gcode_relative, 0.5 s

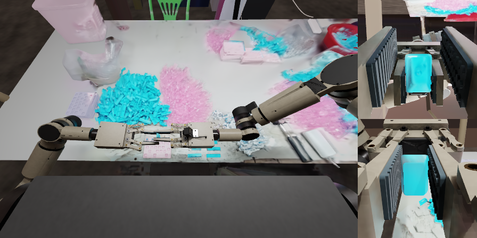R 291 74 238, -1 100 0, 100 1 0, 17. L 290 88 211, 1 -97 -25, 100 1 0, 29. Base. Head 0 66. Camera 173 2 640, 41 0 -91, 0 -100 -1

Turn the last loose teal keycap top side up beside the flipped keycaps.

T1 G91 G1 X-0.2 Y-30.9 Z21.8 A0.2 B0.1 C0.0 S11.2
T2 G91 G1 X-1.1 Y30.7 Z22.6 A0.0 B0.0 C0.0 S30.9
